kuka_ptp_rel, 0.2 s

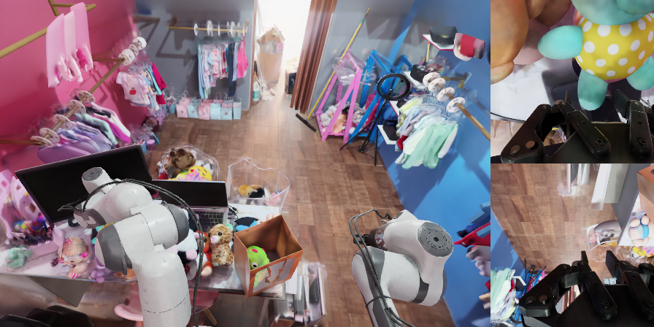R joints -5 -62 -6 -161 -4 127 -9, 348 -309 393, 46 -2 -89, 0 100 -2, 32. L joints 12 30 32 -106 -22 139 38, 507 699 147, 10 12 -99, -27 96 9, 62. Camera -89 80 1163, 70 4 -71, 8 -100 2

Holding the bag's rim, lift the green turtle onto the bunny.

R: GRIP(31.6)
L: PTP_REL {A1 -1.98, A2 -3.27, A3 2.20, A4 -0.33, A5 2.03, A6 -2.75, A7 -1.14}
L: GRIP(62.7)
